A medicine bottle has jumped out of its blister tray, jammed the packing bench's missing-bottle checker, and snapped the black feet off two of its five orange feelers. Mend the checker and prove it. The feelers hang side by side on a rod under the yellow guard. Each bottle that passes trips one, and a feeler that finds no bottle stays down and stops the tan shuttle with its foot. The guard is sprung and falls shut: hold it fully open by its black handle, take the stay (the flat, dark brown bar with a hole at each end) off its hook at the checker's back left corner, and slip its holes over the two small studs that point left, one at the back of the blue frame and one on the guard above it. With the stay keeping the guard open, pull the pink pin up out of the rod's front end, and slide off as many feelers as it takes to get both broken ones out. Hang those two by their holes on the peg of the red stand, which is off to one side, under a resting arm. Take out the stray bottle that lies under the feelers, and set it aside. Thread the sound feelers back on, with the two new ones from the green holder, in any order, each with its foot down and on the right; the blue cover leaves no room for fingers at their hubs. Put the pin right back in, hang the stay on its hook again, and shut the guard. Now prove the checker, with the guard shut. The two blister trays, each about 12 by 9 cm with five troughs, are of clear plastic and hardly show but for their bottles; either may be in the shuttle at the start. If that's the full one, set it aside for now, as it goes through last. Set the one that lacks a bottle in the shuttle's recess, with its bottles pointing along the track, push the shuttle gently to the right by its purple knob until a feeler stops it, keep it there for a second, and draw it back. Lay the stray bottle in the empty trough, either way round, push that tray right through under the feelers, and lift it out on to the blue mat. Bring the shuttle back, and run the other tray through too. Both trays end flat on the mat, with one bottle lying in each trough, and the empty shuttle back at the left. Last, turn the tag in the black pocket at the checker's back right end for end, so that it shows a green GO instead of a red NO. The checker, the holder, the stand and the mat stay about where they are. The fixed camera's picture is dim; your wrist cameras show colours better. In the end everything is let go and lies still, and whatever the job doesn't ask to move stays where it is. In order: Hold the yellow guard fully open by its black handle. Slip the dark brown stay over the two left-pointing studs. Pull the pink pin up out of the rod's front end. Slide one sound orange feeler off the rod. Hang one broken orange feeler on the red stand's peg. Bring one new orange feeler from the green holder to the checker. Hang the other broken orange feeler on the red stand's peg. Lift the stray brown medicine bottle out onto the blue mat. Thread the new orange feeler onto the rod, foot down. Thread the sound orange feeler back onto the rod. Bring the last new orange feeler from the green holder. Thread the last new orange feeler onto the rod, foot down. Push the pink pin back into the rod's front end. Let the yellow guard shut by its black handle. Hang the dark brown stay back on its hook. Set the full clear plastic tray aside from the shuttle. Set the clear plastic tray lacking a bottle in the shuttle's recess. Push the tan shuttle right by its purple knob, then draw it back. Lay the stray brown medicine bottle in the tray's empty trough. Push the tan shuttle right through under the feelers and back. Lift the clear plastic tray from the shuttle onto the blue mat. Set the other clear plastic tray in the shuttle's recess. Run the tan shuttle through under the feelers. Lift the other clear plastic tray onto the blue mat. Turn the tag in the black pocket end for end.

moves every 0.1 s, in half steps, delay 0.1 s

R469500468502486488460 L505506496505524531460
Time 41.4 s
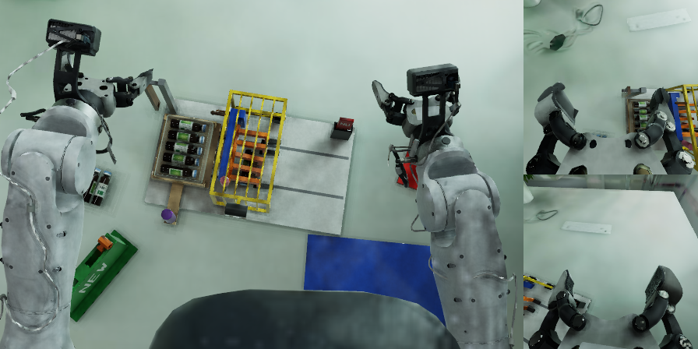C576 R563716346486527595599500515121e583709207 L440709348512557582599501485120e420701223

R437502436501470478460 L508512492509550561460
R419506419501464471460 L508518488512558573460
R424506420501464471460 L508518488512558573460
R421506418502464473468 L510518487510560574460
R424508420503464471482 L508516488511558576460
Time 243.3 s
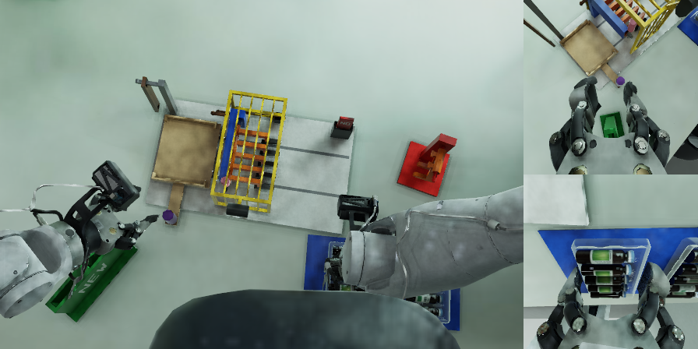C576 R543760265500600503599500489095e588631269 L451729292556567548565500424039e370643214

L496486506
L503500497
hold
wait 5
R500500500500498500514
R500500500500498500511
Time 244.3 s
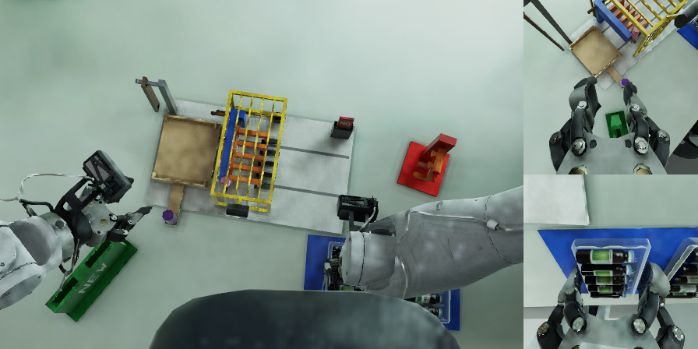C576 R543760265500600504599500489096e588631269 L450726294556567549565501424039e370641213

R500500500500500500509
hold
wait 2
R500462500
R501424502500504500500
R486418528511542510500
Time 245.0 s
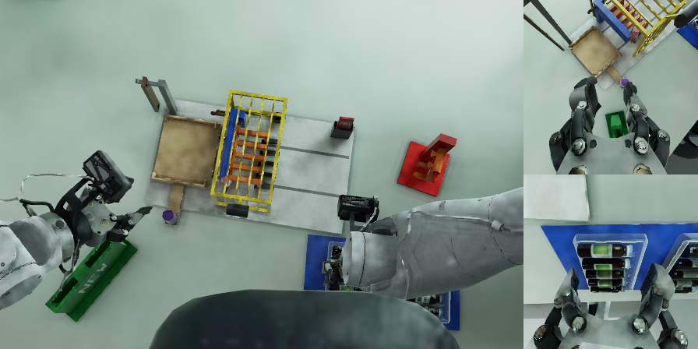C576 R543756265500600503599500489105e590630268 L450726294556567549565501424039e370641213

R474432550521576519500
R470446557525590522500
R469450555525592522500e552540475
R469452550523590523500e537548484
R466454547521590524500
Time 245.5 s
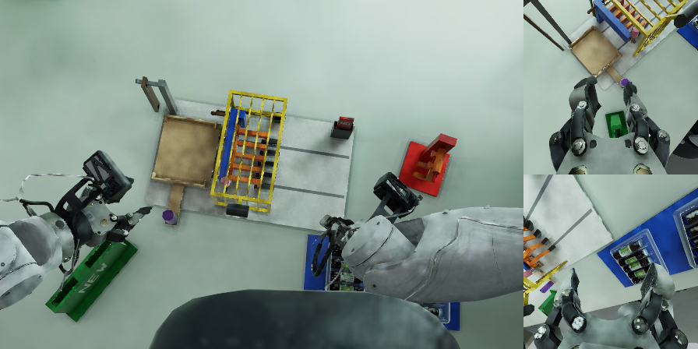C576 R537740278495596526566523429105e602629262 L450726294556567549565501424039e370641213

R468456551521590524500
R468458551522590525500
R478468555523588534500e492552508
R485480556524584540500e500554500
R502496560525580548500
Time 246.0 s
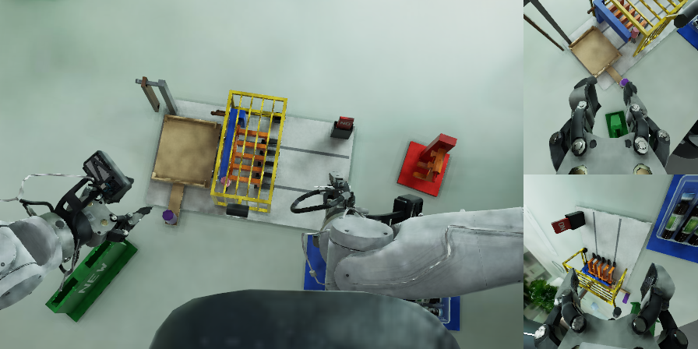C576 R530729295502587550476549416105e603643262 L450726294556567549565501424039e370641213

R511506565527574554500
R523516564526572556500
R525518563529572557500e538660416
R525520563530574559500e517730362
R535530561528582566500e466754321
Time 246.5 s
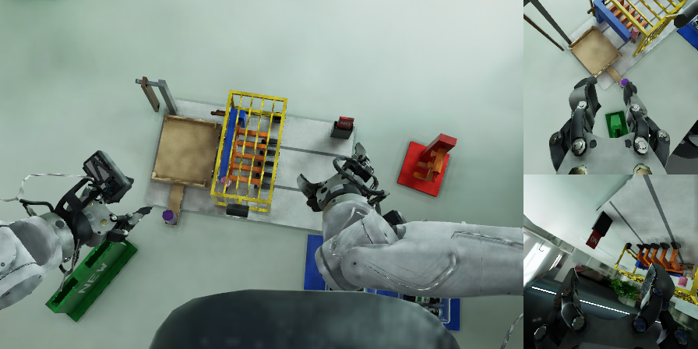C576 R531728311499572570420541457105e606663252 L450726294556567549565501424039e370641213

R549536568532594573500e396758284
R565544574532604580500e331734274
R576552546518582557500e360660323
R582566508500556530500e412584381
R539552485490520507500
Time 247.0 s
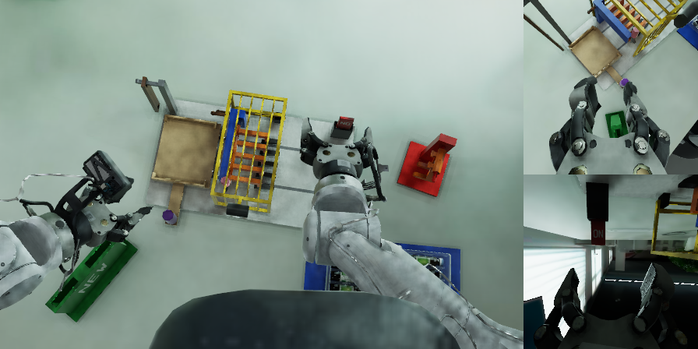C576 R536729325510555583401500511105e589704222 L450726294556567549565501424039e370641213

R503504497
hold
hold
hold
R503506512502502499460
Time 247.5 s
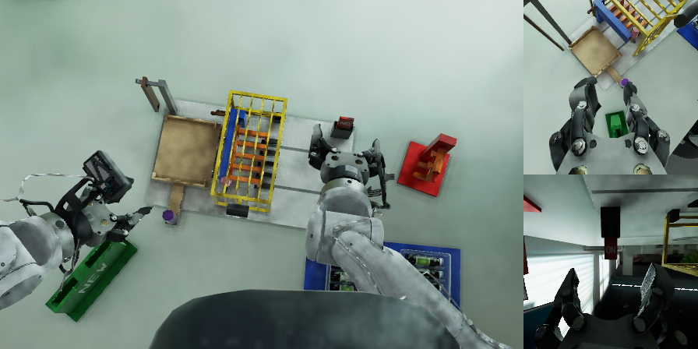C576 R538733324512558581401499516105e585707217 L450726294556567549565501424039e370641213

R503514523502502499460
R503520527500500500460e459516485
R504518529500500500467e452518479
R506524524499502503479
R507524525500502500490
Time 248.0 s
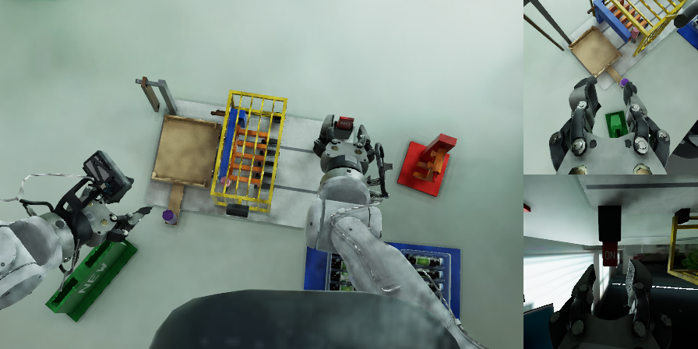C576 R539736330513557581401499516044e579709216 L450726294556567549565501424039e370641213

R504514515e473506492
R501504506e478506490
R498504496
R499504498
hold
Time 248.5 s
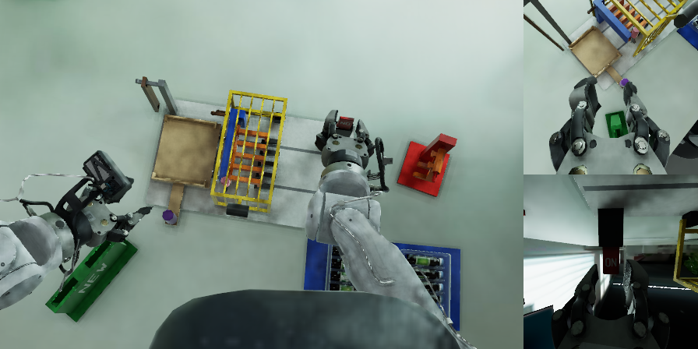C576 R540738332514557581401500517042e575710215 L450726294556567549565501424039e370641213

hold
hold
R498502501500498500468
R500502500500498500468
R502502499500500500479
R502502499500500500485
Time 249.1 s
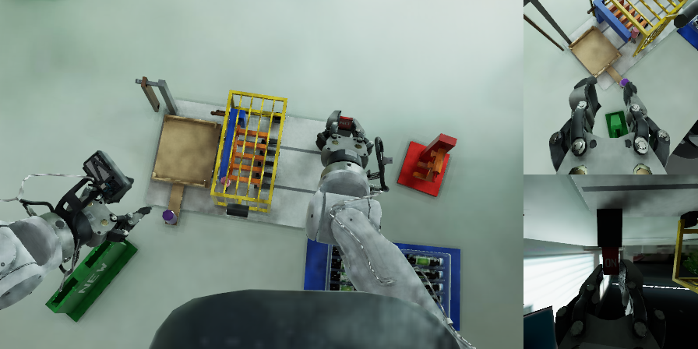C576 R539738332513557581401499516025e575710215 L450726294556567549565501424039e370641213

R502502499500500500485
R502502499500500500485
R502470499
R502440499
R499416503e480502504
R500416504e466506502
R494454485493476473490
